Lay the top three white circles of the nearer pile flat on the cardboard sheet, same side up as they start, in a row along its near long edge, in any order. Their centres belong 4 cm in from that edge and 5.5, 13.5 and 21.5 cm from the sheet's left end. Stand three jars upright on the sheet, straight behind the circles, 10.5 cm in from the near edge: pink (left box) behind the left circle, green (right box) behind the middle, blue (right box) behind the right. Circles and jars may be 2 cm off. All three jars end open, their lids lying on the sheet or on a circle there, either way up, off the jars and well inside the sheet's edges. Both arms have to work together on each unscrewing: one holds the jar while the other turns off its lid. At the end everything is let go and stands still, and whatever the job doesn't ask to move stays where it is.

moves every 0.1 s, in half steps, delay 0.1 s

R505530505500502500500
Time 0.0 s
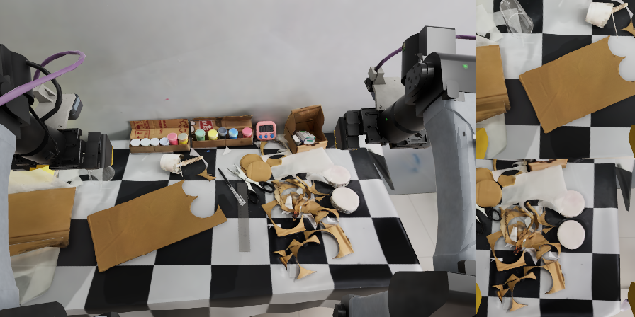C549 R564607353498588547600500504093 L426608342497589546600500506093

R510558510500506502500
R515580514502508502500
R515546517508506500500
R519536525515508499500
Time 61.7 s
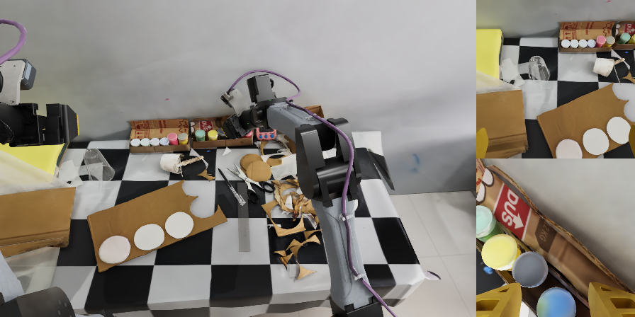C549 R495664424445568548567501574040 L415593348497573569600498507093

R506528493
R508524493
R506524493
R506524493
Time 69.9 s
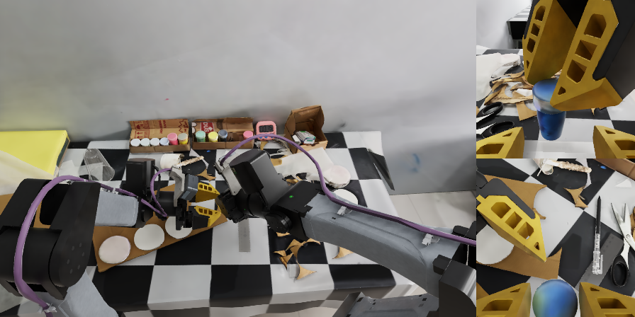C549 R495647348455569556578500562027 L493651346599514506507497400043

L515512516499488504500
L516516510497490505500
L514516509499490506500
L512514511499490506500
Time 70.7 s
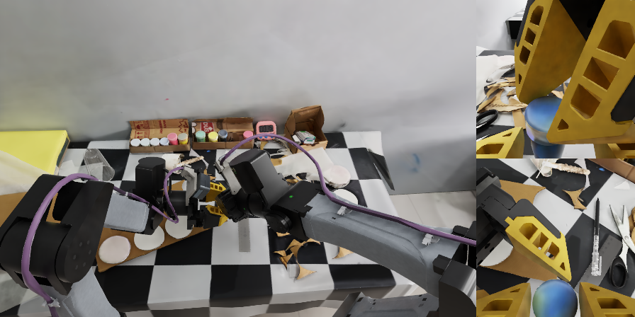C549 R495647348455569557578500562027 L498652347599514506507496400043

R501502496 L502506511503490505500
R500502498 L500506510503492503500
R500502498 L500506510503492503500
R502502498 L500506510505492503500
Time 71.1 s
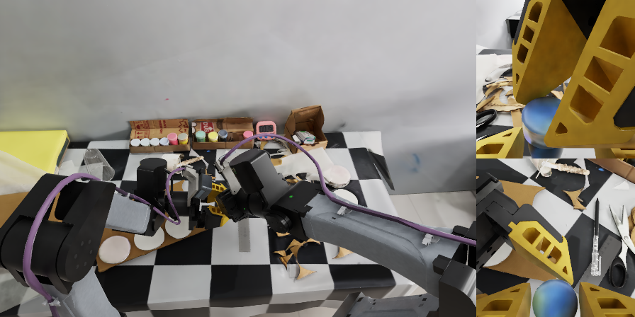C549 R495647348455569557579500562027 L499652347599514507508495400043

R502502498 L500504510503492503500
R502504498 L498504508503494503500
R502502498 L499504506
hold
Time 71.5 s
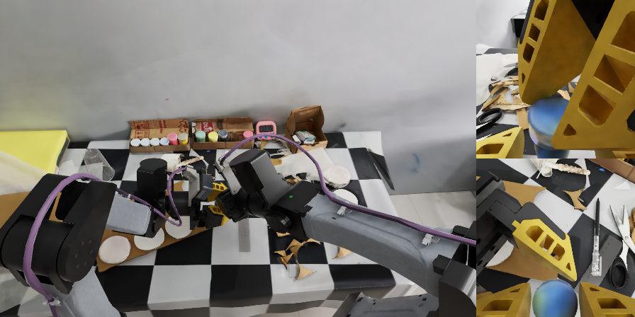C549 R495647348455569557578500562027 L499652348598515510511497401043

hold
R502502498
R502502498
hold
L500502498498500500466
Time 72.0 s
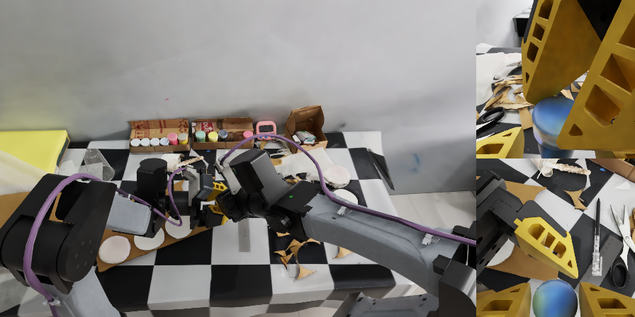C549 R495647348455569557578500562027 L499653348598516511511497401043

L500502498498500500466
L500500500500500500482
L500494498500502500488
L500494498498502500489
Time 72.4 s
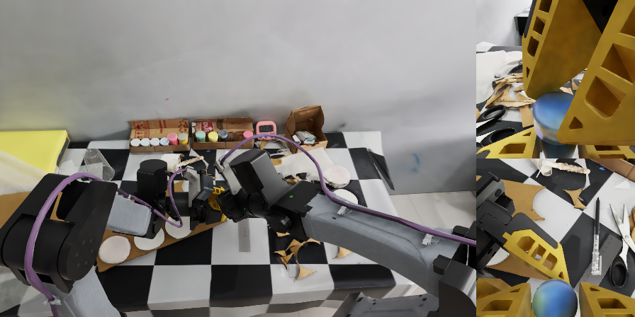C549 R495647348455569557578500562027 L499653349598516512512498401021

L500494498498502500489
R502502500498484500490 L500494498
R502502500498470500490 L500494498
R497500495500454500490 L500494498
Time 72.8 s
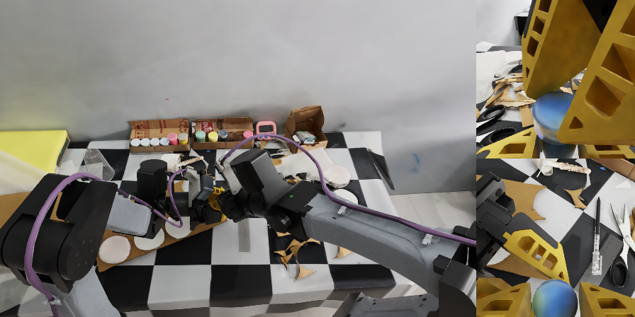C549 R495647348453569555577501564027 L499654348598516512512498401021

R495498495502446498490 L500492498
R495498495504444499490 L500492500
R493496496504442499490 L498490502
R493494496504440499490 L500490502
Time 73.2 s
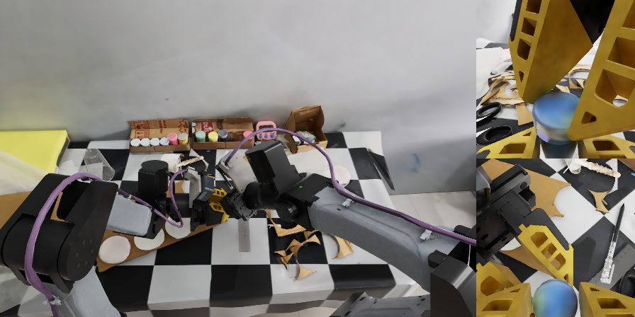C549 R495648347441569541560504580027 L499654348598517511512495401021

R495492497505440497490 L500488502
R495492497507440497490 L500488500505502497490
R495492495506440499490 L500490500
R495494495508440500490 L500490498
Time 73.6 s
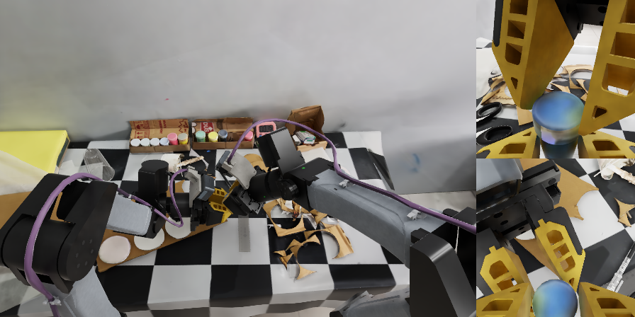C549 R495648347432570523537505593027 L499654348598517511512495401021

R497494495508440502490 L500490498505502497490
R497494495508440502490 L500492498507502497490
R499494494506440501490 L502492498507502497490
R500496492506440501490 L502494498504502499490
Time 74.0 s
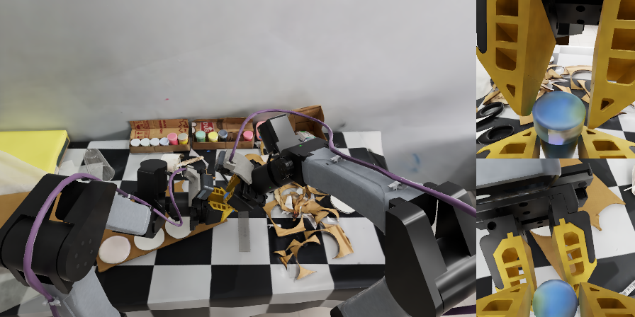C549 R495647347428569504510505599027 L499654349598517512513495401021

R502498490503442503490 L503496497
R502498490503442503490 L503498495
R502498490503442503490 L503498495
R504498491503442503490 L503498497
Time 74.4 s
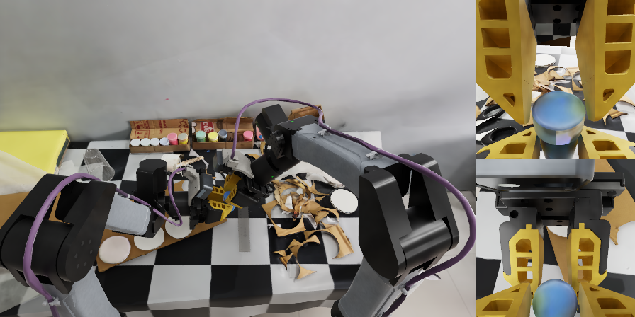C549 R495647347429569484483505598027 L498653349598516512513496401021

R504498491503440505490 L503500497
R504500491503440505490 L503500497
R504498493503442507490 L503500497
R503498495505458507490 L503500497
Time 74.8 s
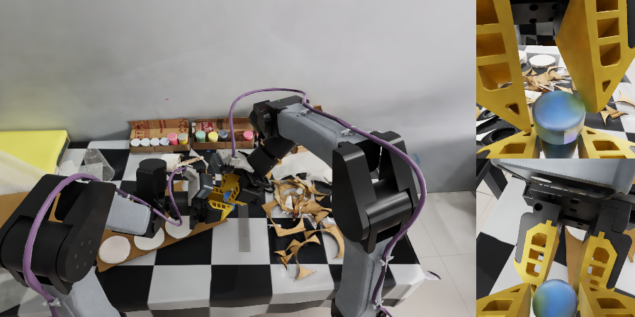C549 R495646346436569465457506590027 L498653349598516512513496401021

R503498497505474507490 L503500497
R500492498505486505490 L501500496
R500488502503492503490
R499480504
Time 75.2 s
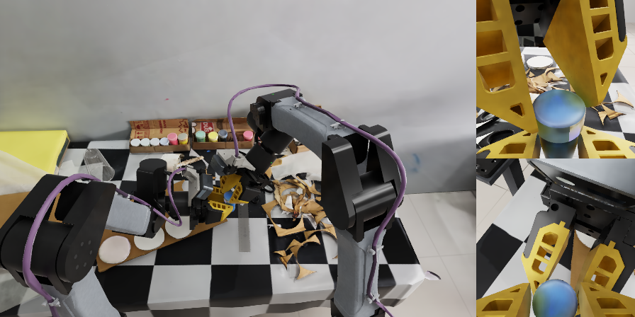C549 R496646345440568458445503584027 L499652348598516511511497401021

R499476506 L500506502
R498474508 L500510502
R498480508 L500512502
R501482506 L498514502493498503490
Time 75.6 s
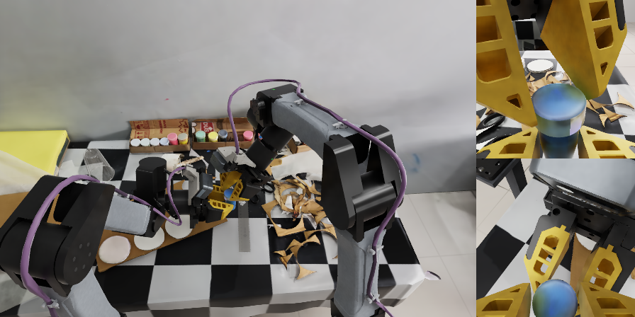C549 R496643346440568458444503583027 L499651348598515510510499401021

R505486505 L498514502493498503490
R510486500 L495514505493496503490
R515482499 L494514507493494503490
R517484498493500496490 L494514507493494503490
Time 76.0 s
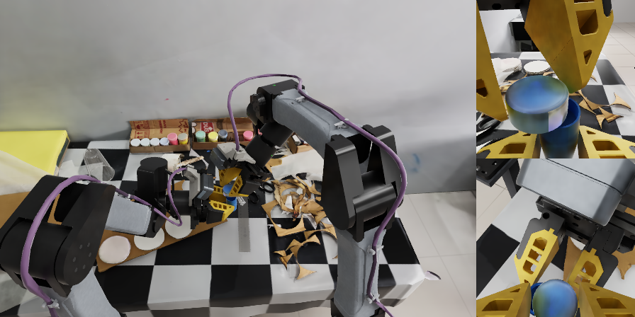C549 R496641347439568459443499582027 L500651347599514509509500400021

R515488495493500496490 L494514507493494503490
R511492494491500496490 L494514507493494503490
R510496492491500496490 L497512505495496503490
R510496494491500496490 L497512505495496503490
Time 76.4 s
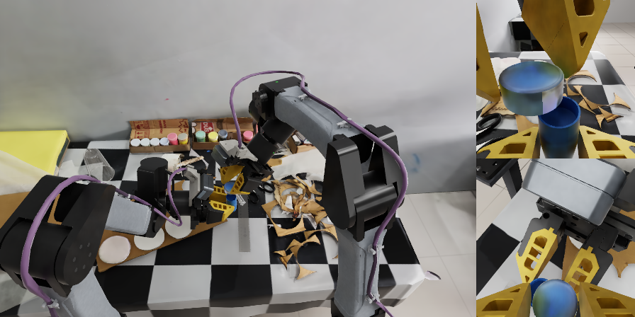C549 R496639347439568460443498582027 L500651347599515508509499400021

R510498494491500496490 L497510505496496501490
R509498496493500496490 L497506505
R507500495495500497490 L497502505
R505500495 L497498503
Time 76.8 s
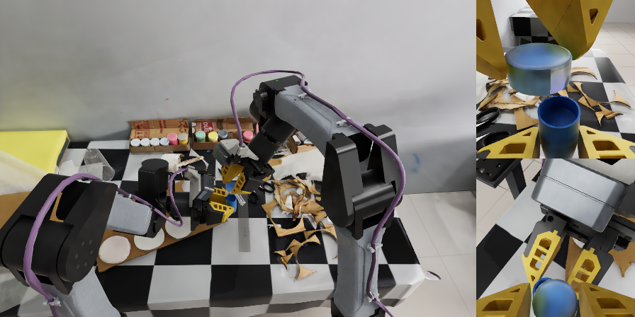C549 R497639347440568458443500582027 L499653348598516509510496401021

R503498495 L500496502
R501498494
R501498494
R501500494
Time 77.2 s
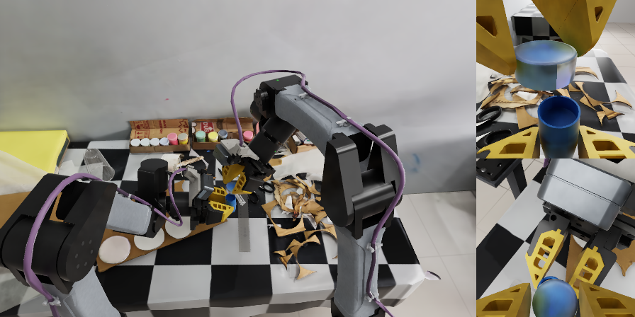C549 R497639347440568458443501582027 L499653348598516510511496401021

R501500494
R501500496
R501500496
R501500496
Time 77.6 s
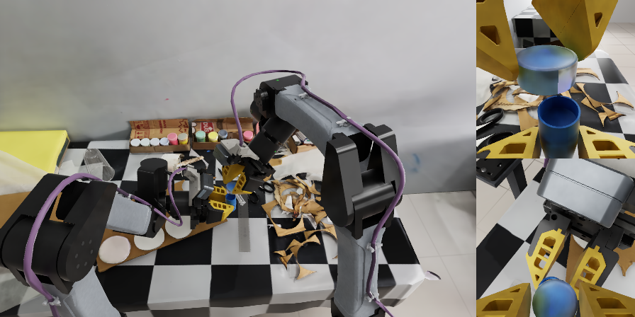C549 R497639347440568458443501582027 L499652348598515510511497401021

R501500496 L500502498
R501500496 L472506508499492504490
R501500496 L444510521498484508490
R501498496 L440512522498482510490
R489504496498506500490 L434508523497482512490
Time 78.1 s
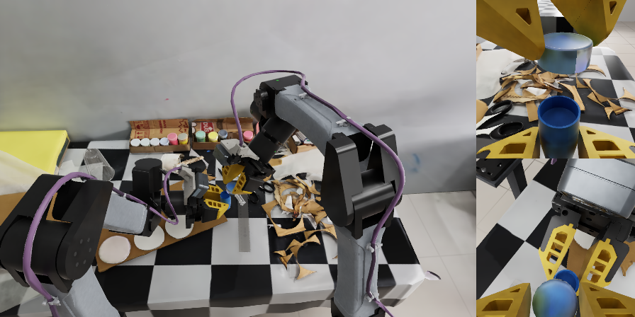C549 R497639347440568458443501582027 L494654351597517516517496401021

R474510496498512500490 L434502523499482512490
R465514499498516500490 L429494528503482513490
R447522507503522503490 L423490535503480515490
R430520522515526507490 L423490533503480515490
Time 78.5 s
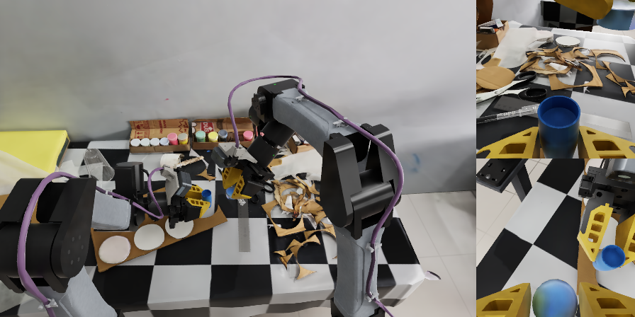C549 R497642345442567455448511584027 L483658355594523527529494404021

R424516531522530513490 L426490529501482515490
R416508539525534516490 L425494527501480515490
R410504546527536518490 L424496529501482515490
R409502550529536518490 L429500528499482514490
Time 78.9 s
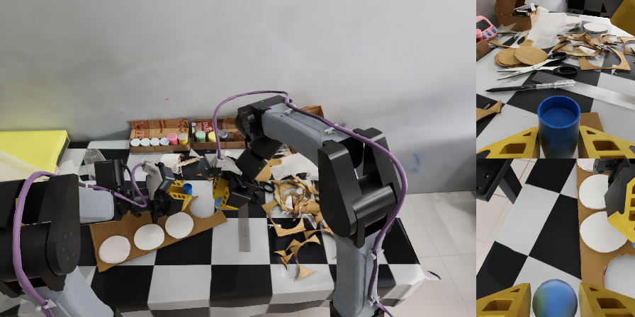C549 R490648342440569460459517590027 L470660360588530538541495409021

R405504551529536518490 L442520524497486512490
R407500554531536519490 L455538517496490507490
R413494555531534519490 L467552511495492505490
R427480554532528521490 L478536509497496503490
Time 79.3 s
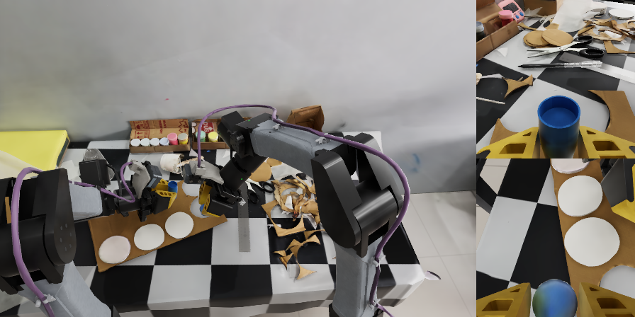C549 R480654343437571469473518595027 L460664364582535545550496413021

R446468552532520521490 L486524509505500505490
R459460548532512523490 L494520507507502504490
R464456541530508523490 L496522507508502502490
R468458536530504523490 L497518505506502501490
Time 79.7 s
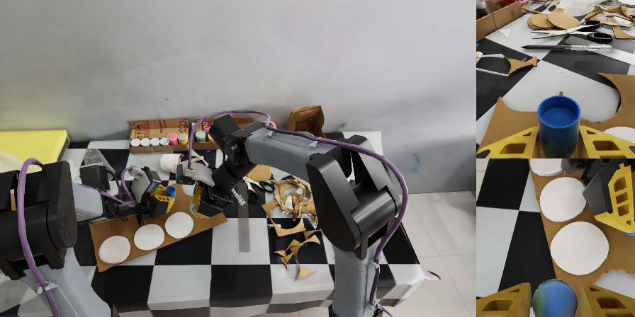C549 R476657345436572475482517597027 L458670365581537546552495414021

R470458533530502523490 L498516502
R470458533530502523490 L498514500
R470460533528500520490 L498514498
R470470533525500518490 L499516496
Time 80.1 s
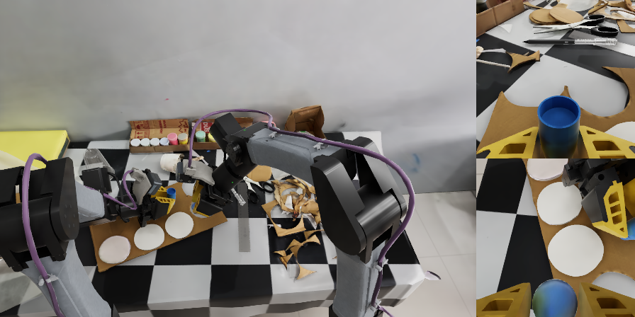C549 R476654345434572478483514597027 L458672365580537547552496414021

R473482529521500515490 L499518496
R478488526518500512490 L499512496
R483490523514500509490 L498506498
R488490520512500509490 L499508496
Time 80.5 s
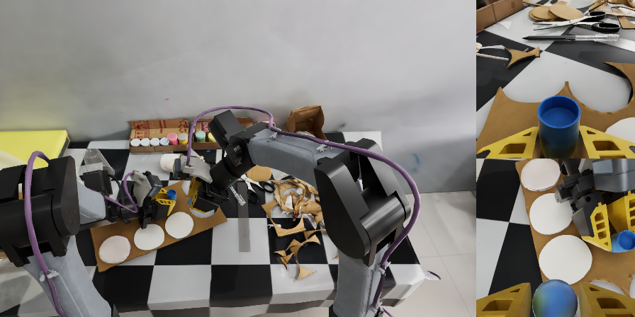C549 R474653347431570482482508598027 L458674365581536547551497414021

R491492514509500506490 L501508494
R494494509505500503490 L501508494
R497498503 L501508494
L499506494
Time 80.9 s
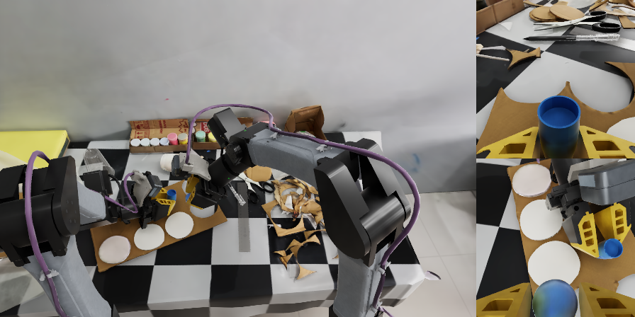C549 R472652349429569485482503598027 L458674366581536547551498414021

L501506494
L501506494
L501506494
L501506496
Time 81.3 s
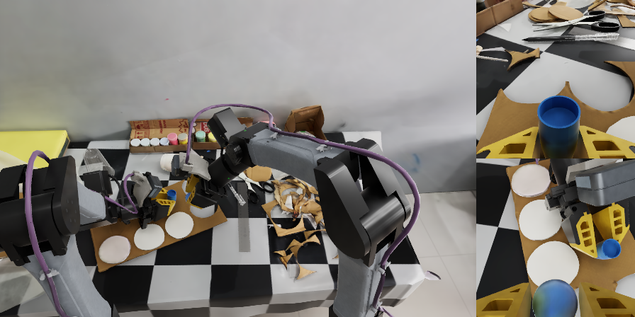C549 R472652349429569485482503598027 L458674366581535547551499414021

L501506496
L501506496
L501504496
L501504496
L501504496
L499504496
L501504496
L501504496
L501504496
L501504496
L501504496
L500504498
L501502496
hold
L500502498496500499526
L500502498496500499526
L500498500500500500518
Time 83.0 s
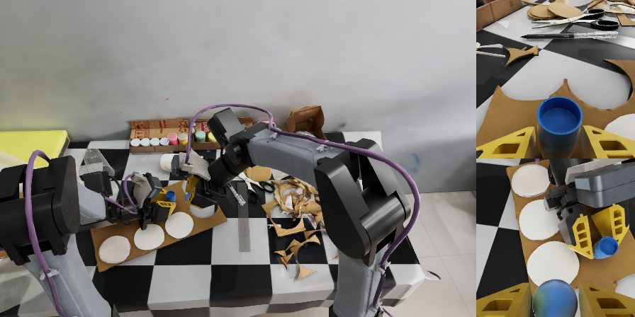C549 R472652349429569485482503598027 L458676364581537546551495414036

L497480512512502501500
L496476518516502501500
L496476518516502501500
L497470516516502501500
L497464516516502501500
L493456513514502501500
L490446510514502501500
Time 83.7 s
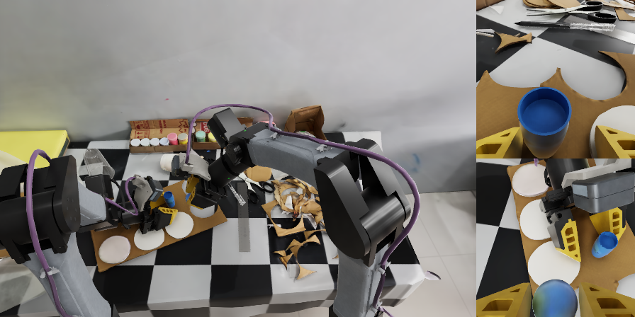C549 R472652349429569485482503598027 L458677363581539545552492415045

R482520498 L477436501514502501500
R462540494 L467432491512504501500
R454568494 L463428484511504498500
R453596498 L468428479507506497500
